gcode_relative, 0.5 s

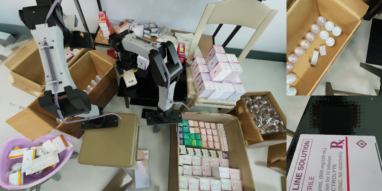R 255 12 112, -4 -1 -100, 33 -95 -1, 53. L 278 222 315, 47 -2 -88, 0 -100 2, 94. Camera -202 -8 790, 41 -8 -91, -9 -99 4

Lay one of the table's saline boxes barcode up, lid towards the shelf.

T1 G91 G1 X8.9 Y0.4 Z-8.4 A-4.2 B13.9 C-14.6 S11.6
